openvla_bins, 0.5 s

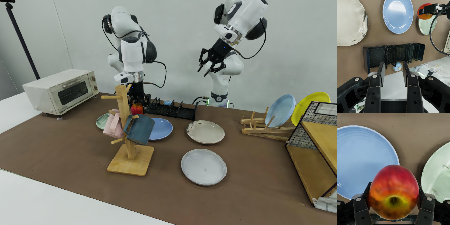R -160 -8 823, 0 86 51, -97 -12 19, 64. L 166 -198 771, -53 66 53, -82 -56 -11, 34. Camera 529, 0 -86 -51

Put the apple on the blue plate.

170 135 134 128 128 128 69 128 128 128 128 128 128 98
